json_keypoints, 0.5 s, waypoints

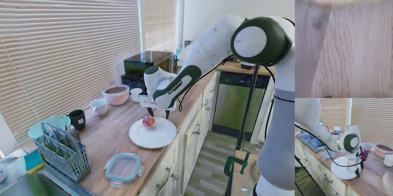R 538 -263 268, 4 -31 -95, -99 -14 0, 84. Camera 193 469 813, 44 -77 -46, -88 -47 -5
{"arm": {"points": [533.0, -226.6, 381.8, 589.5, -256.0, 267.7, 487.0, -270.6, 267.6]}}

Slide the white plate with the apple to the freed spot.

{"arm": {"points": [516.6, -211.3, 376.2, 572.1, -238.0, 261.0, 469.3, -250.3, 260.7]}}
